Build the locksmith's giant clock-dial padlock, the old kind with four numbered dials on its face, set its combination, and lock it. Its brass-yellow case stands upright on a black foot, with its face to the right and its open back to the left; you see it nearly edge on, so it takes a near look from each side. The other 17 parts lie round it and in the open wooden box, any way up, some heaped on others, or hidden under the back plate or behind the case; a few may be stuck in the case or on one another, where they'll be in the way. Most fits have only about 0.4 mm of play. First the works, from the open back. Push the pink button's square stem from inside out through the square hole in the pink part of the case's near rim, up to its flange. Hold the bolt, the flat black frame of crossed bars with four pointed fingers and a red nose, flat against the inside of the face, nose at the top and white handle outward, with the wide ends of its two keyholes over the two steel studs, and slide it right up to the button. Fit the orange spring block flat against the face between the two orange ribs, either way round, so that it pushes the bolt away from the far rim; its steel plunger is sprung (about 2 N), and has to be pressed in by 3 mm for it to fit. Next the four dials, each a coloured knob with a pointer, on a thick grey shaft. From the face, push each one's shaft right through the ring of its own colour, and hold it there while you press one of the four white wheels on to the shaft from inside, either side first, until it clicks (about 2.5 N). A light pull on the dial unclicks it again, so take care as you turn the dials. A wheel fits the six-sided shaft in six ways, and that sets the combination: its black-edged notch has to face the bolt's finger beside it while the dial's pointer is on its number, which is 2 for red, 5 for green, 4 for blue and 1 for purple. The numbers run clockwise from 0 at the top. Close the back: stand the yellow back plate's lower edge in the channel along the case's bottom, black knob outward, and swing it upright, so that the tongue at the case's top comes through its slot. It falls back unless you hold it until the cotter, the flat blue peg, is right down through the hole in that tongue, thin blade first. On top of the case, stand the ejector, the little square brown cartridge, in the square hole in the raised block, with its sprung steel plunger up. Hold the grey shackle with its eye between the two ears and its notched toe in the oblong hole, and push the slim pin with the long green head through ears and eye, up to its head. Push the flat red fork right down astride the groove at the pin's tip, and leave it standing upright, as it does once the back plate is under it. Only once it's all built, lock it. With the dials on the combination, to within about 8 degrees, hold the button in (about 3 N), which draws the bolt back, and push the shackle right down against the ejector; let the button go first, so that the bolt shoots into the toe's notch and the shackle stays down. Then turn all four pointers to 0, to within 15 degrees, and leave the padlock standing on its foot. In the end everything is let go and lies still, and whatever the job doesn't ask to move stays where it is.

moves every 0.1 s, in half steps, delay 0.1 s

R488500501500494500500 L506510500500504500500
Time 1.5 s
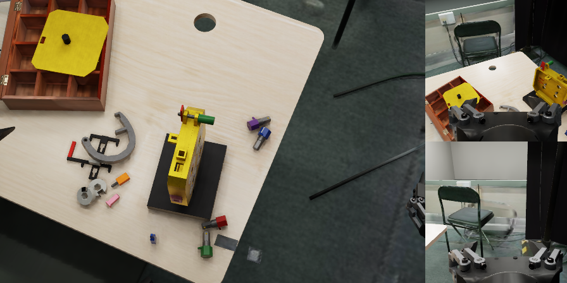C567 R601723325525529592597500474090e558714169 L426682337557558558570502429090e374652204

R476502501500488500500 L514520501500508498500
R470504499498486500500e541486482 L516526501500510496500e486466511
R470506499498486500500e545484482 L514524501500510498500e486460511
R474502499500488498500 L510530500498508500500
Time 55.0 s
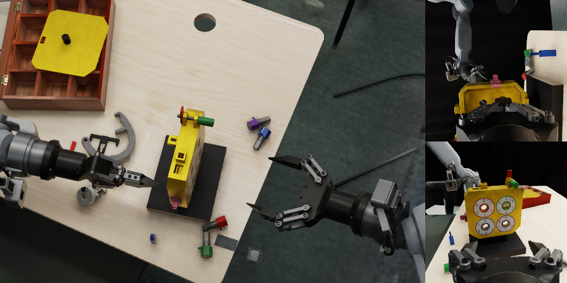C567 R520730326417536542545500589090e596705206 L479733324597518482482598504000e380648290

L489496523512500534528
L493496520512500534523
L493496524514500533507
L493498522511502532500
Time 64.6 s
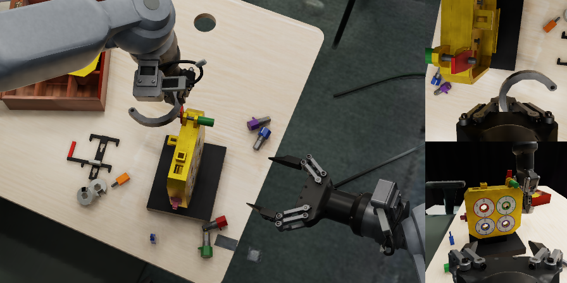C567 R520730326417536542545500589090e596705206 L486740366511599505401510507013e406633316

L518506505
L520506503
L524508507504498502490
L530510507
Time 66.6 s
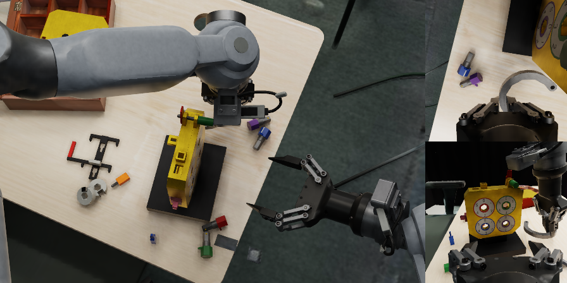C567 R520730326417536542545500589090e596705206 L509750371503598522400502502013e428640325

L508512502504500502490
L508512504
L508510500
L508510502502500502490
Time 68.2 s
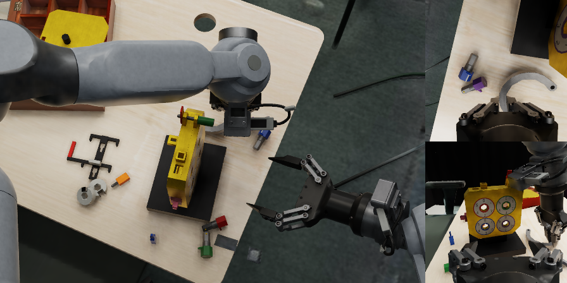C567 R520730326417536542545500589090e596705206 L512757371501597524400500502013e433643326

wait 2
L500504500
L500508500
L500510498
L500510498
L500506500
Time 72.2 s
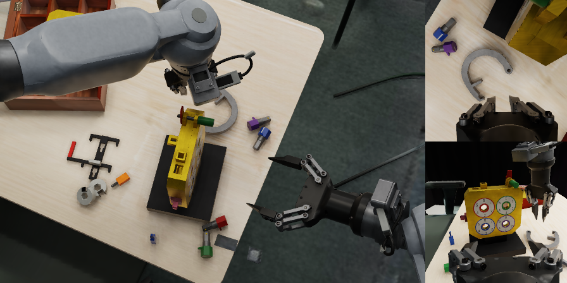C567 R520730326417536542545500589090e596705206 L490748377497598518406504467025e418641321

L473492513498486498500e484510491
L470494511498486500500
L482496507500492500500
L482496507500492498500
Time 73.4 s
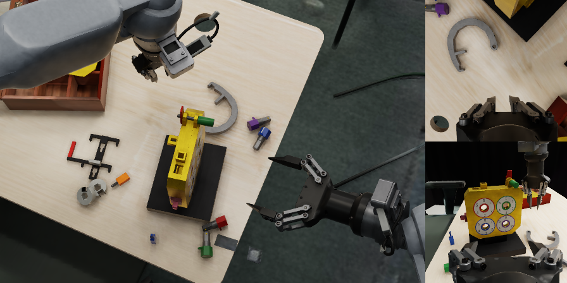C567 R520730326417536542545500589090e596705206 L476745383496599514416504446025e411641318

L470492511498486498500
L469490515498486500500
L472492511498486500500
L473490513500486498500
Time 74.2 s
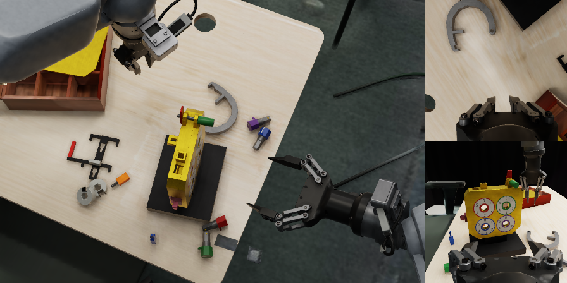C567 R520730326417536542545500589090e596705206 L467743386496599511425504434025e408641317

L471492513498486500500
L473490513498486498500
L473490513498486498500
L480492509500492500500
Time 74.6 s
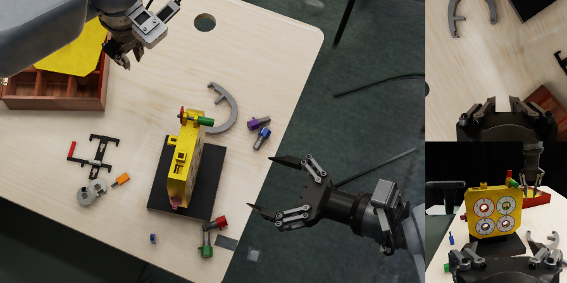C567 R520730326417536542545500589090e596705206 L461741389496600509432504427025e407640316

L482494509500492500500
L478492509498490498500
L471490513498486498500e496486498
L469490515498486498500e496484498
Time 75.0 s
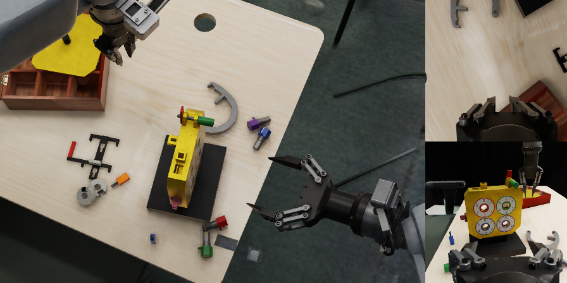C567 R520730326417536542545500589090e596705206 L457740390496600507437503423025e406640316

L469490515500488500500
L469492513500486500500
L480496507498492500500
L482494507498492498500
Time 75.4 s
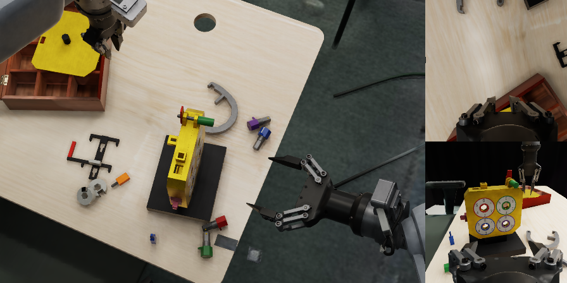C567 R520730326417536542545500589090e596705206 L452739393496600506444503417025e405638316

L480492509498490498500
L473490513498486498500
L471490513498486498500
L471488515498486498500
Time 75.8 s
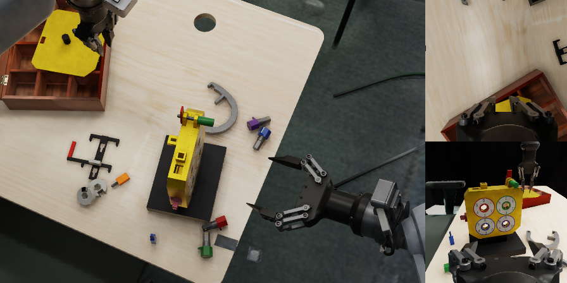C567 R520730326417536542545500589090e596705206 L448738394497600504450502414025e405638315

L471490513498486500500
L482492509500492500500
L486492509500492498500e502486502
L480490511498490498500e504484504
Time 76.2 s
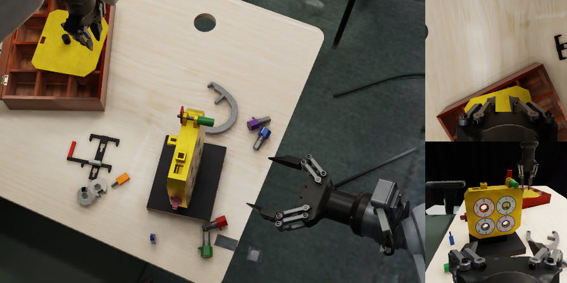C567 R520730326417536542545500589090e596705206 L444736396498600503456502410025e405638316

L469490515498486500500
L473492513498486500500
L473490513498486500500
L473490513498488498500
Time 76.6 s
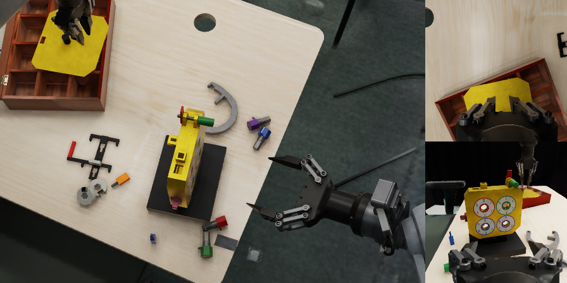C567 R520730326417536542545500589090e596705206 L439735399498600502465501406025e406636316

L484492509500492498500
L482494509500492498500
L482494509498490498500
L476494511498488500500
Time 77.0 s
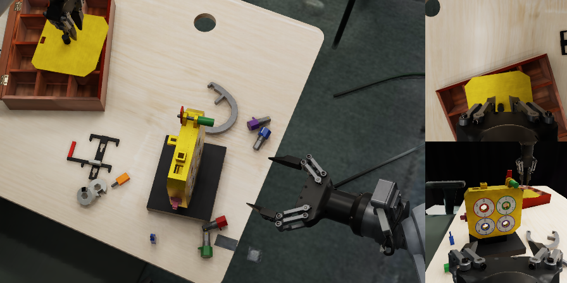C567 R520730326417536542545500589090e596705206 L435734401499600501471500404025e407636316

L480496509498490500500e510488506
L482496507498492498500e508488506
L478494509500492500500
L482496509500492500500
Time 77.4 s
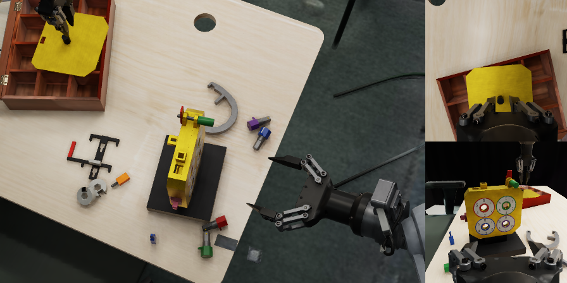C567 R520730326417536542545500589090e596705206 L431733402500600499477499403025e408635317

L488496505
L490500502
L490504502498496500500
L490506504
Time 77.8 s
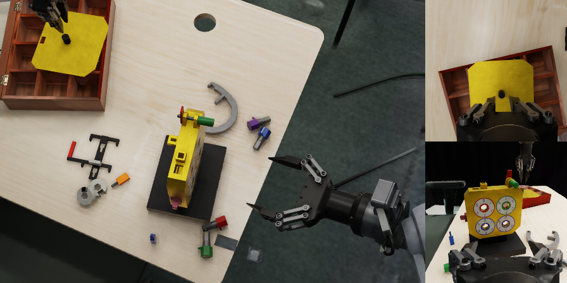C567 R520730326417536542545500589090e596705206 L429732404500600500480499402025e409635318

L492506502
L492504502500498498500e506492504
L494504502e506490504
L490504502
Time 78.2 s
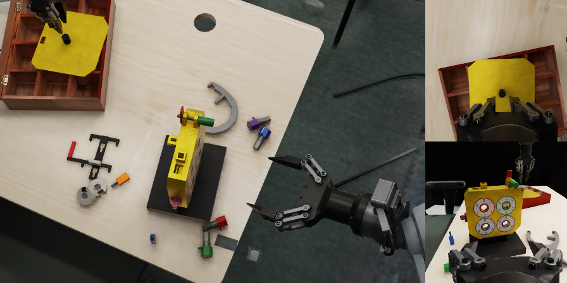C567 R520730326417536542545500589090e596705206 L428734404501600499482499402025e410635318

L496508500
L500510500
L500512498
L500510500
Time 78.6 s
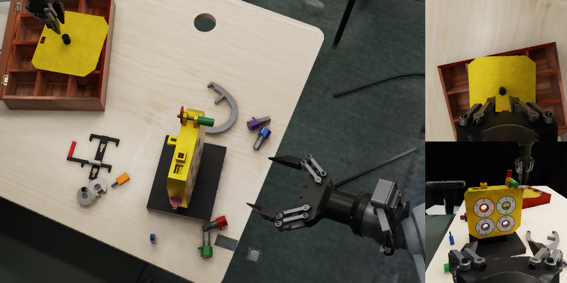C567 R520730326417536542545500589090e596705206 L427735404501600499482499402025e410635319

L500510500
L500510500
L500508498
L500504498e508494504
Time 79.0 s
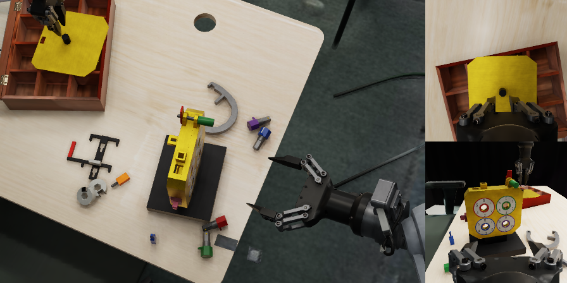C567 R520730326417536542545500589090e596705206 L427736404501600499482499402025e411635319

Le508492504
hold
hold
hold
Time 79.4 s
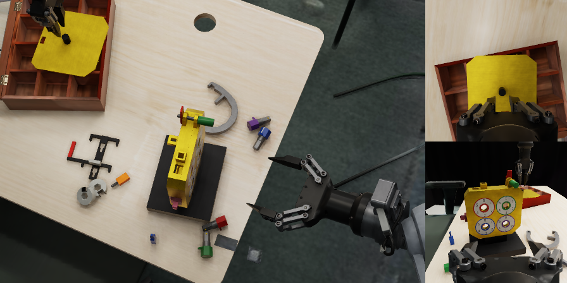C567 R520730326417536542545500589090e596705206 L426737404500600499483499402025e411634319

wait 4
L502508500
L502514500
L502516498
L498514498
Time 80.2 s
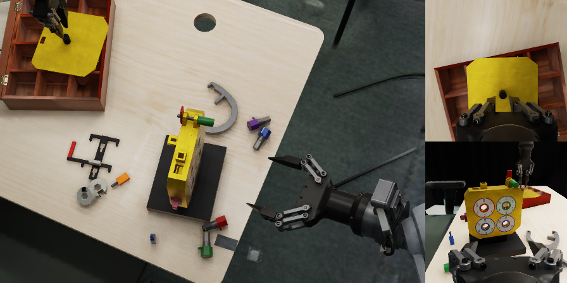C567 R520730326417536542545500589090e596705206 L428739404501600499482499402025e412635319

L500512498
L500512498
L500510498
L498510500
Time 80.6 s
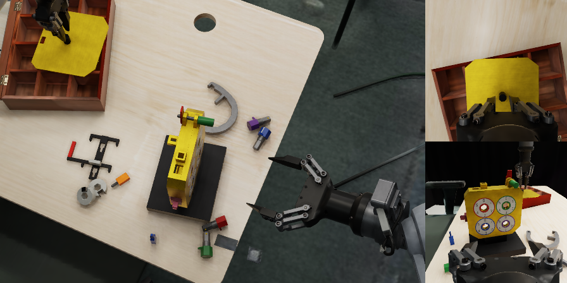C567 R520730326417536542545500589090e596705206 L428741404501600499482499402025e412636320

L496510500
L496510500
L498510500
L498510500
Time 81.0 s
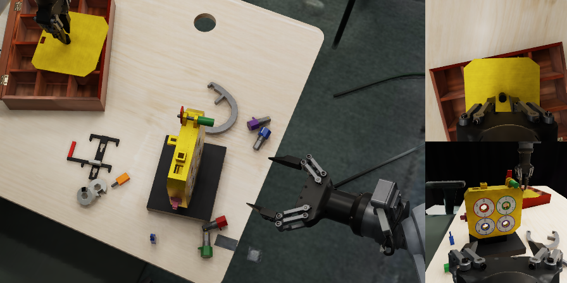C567 R520730326417536542545500589090e596705206 L428743404501600499482499402025e413637320

L498510500
L498510500
L498510500e510498504
L498510500e508496504
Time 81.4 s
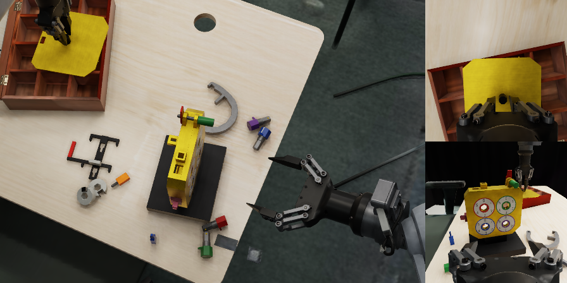C567 R520730326417536542545500589090e596705206 L428744404501600499482499402025e413637320

L492504500
L494502500
L494502500500500502475
L494502500500500502475
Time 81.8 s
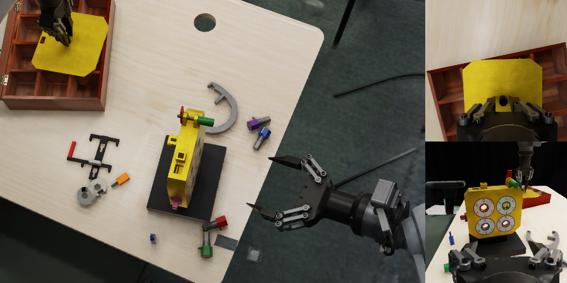C567 R520730326417536542545500589090e596705206 L428745404501600499482499402020e414637320

L496502498500500502484
L496502498500500500487
L496502498500498500487
L496502498498498500486
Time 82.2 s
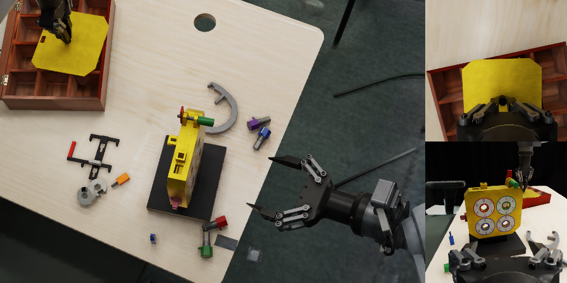C567 R520730326417536542545500589090e596705206 L428745404501600499482499402014e414637320

hold
L496502500
L496502498
L496502498
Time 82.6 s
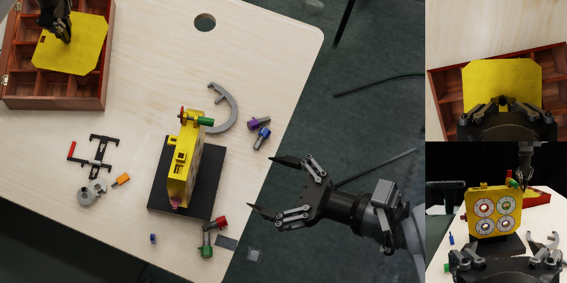C567 R520730326417536542545500589090e596705206 L428745404501600499482499402014e415637321

L498502498
L496502496
L496502496
L498502498
hold
L496502496
L496502496
L498502496
L498502498
L498502498
L496502496
L496502496
L498502496
L498502496
L498502496
L498502498
L498502498
L496502498
L496502498
L498502496
L498502496
L498476498
L498452498
L500434504
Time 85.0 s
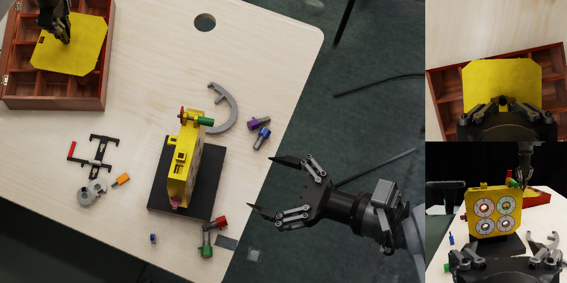C567 R520730326417536542545500589090e596705206 L428743403500600498482498402014e414636320

L502434502
L512456499
L522476497
L522488493
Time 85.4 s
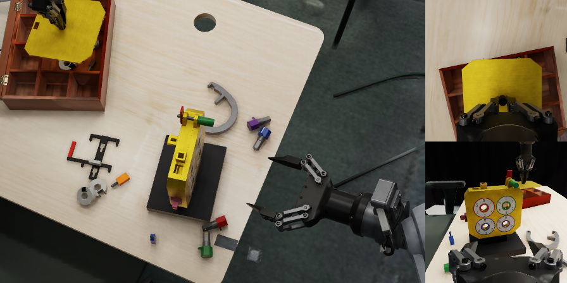C567 R520730326417536542545500589090e596705206 L429732404501600499482499402014e411630319

L522490493
L524494493
L528498493
L530498495
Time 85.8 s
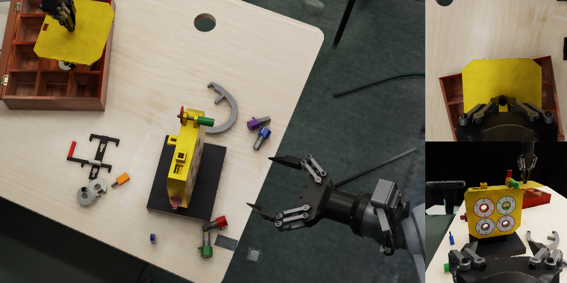C567 R520730326417536542545500589090e596705206 L434731402501600498482498402014e411629319

L530496495
L532494495
L528496497
L528500497
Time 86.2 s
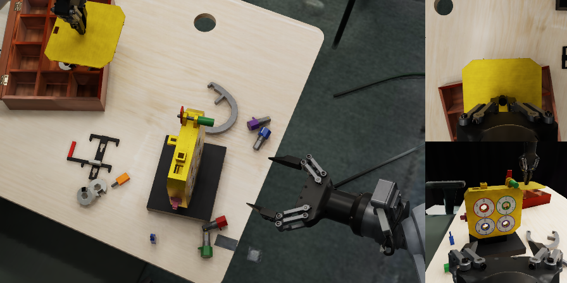C567 R520730326417536542545500589090e596705206 L440731400500600498482498402014e412629319

L528502497
L532504497
L532506495
L532506493e508490504
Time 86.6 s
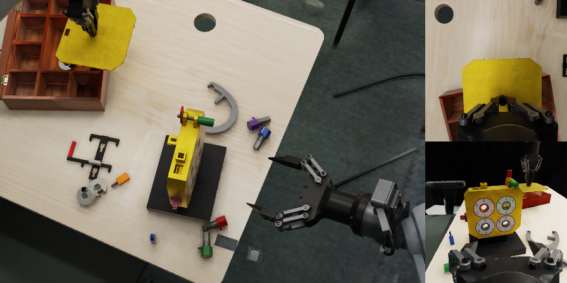C567 R520730326417536542545500589090e596705206 L445732399500600498482498402014e413628320

L530506493e508490504
L520502497
L520508497
L522512497
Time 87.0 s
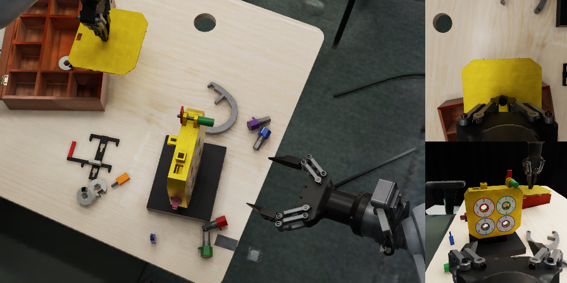C567 R520730326417536542545500589090e596705206 L450733398500600499482499402014e415628321

L526516493
L526516495
L526514495
L528514495
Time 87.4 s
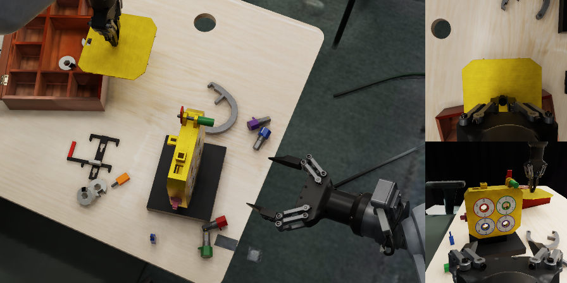C567 R520730326417536542545500589090e596705206 L455736397500600498482498402014e417629322

L528514495
L522512497
L520514497
L520516497
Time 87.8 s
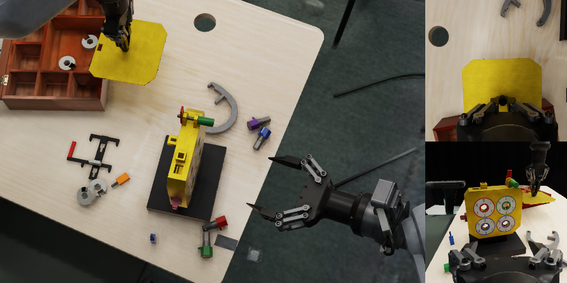C567 R520730326417536542545500589090e596705206 L459739396500600498482498402014e419630322

L524518495
L524520495
L524520495502500500490
L524518495
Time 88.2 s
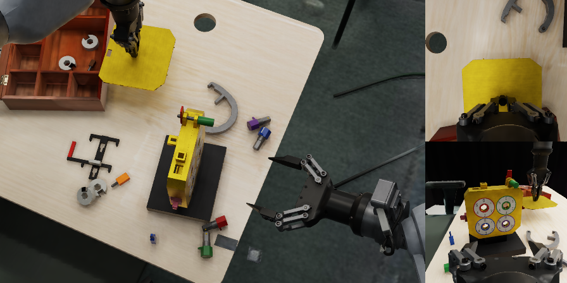C567 R520730326417536542545500589090e596705206 L464744395500600499482499402014e421632323

L524518495
L522516497
L516516497
L512514499
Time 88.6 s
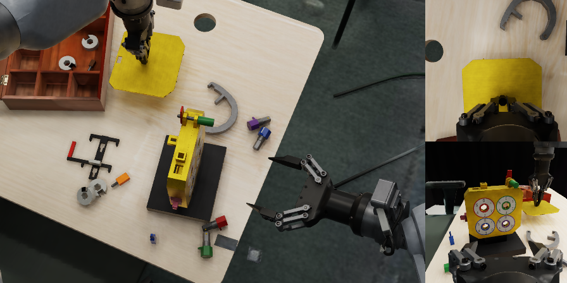C567 R520730326417536542545500589090e596705206 L468747393500600499482499402014e423634324

L512514499
L510512502
L508510502
L508510502
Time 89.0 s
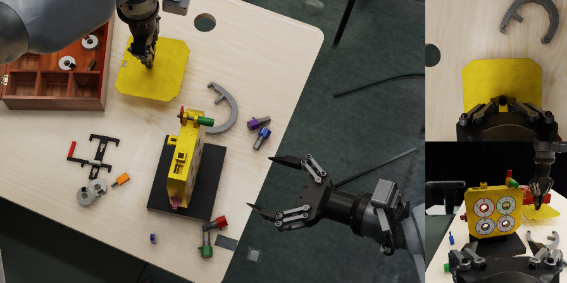C567 R520730326417536542545500589090e596705206 L470750393500600499482499402014e425635325

L508508502
L506508502
L506506504
L504506504
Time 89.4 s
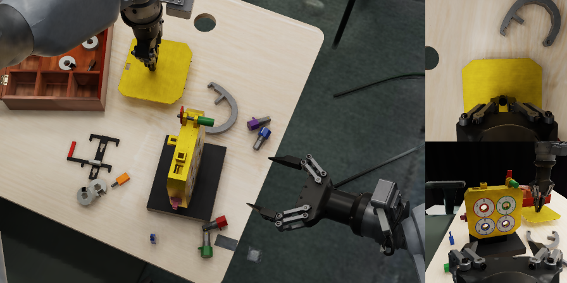C567 R520730326417536542545500589090e596705206 L471752392500600499482499402014e426636325

L502508504
L500508504
L500508502
L502508504
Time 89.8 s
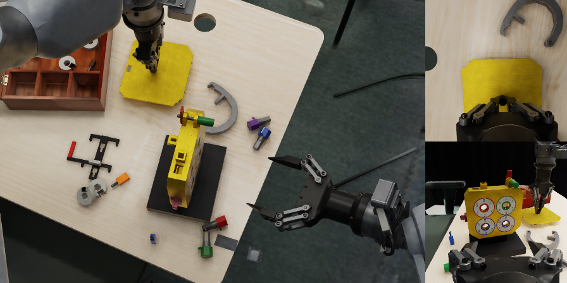C567 R520730326417536542545500589090e596705206 L471754392500600499482499402014e427637325

L502508504
L500508504
L500508504
L500508504
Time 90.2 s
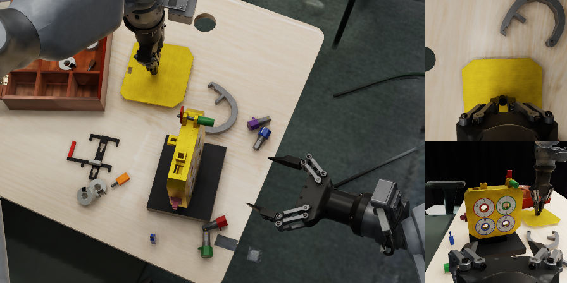C567 R520730326417536542545500589090e596705206 L471756392500600499482499402014e427638325

L502504502
hold
L502498504
L500498504
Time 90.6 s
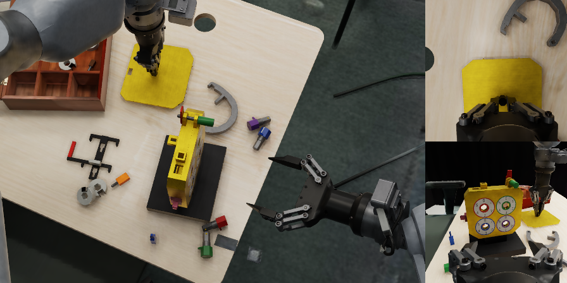C567 R520730326417536542545500589090e596705206 L472757392500600499482499402014e428639325

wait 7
L502504500
L502506500
L500508500
L500508500502498498490
L500506500
